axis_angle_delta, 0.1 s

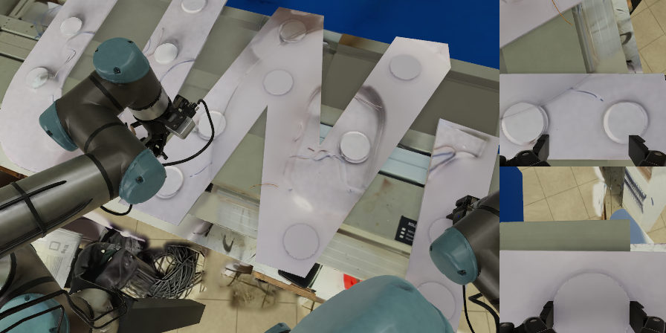R 456 -450 16, 1 0 -100, -100 6 -1, 81. L 452 207 131, 0 0 -100, -96 27 0, 87. Camera 198 -141 870, 31 20 -93, 33 -94 -9

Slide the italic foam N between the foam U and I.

right position: 0.0 0.0 0.0; rotation: -0.03 0.46 0.89 0.1; gripper: 8.8
left gripper: 8.8
